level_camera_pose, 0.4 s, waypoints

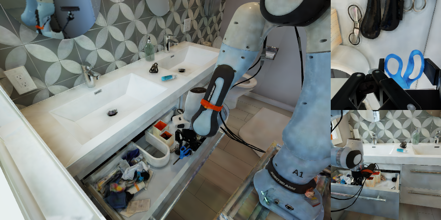R 103 685 501, -8 99 -11, 80 0 -60, 57. Camera 520, 0 64 77, 100 0 0
R526671375492599489580500440057

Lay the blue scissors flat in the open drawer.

R522679375490599488580500440017
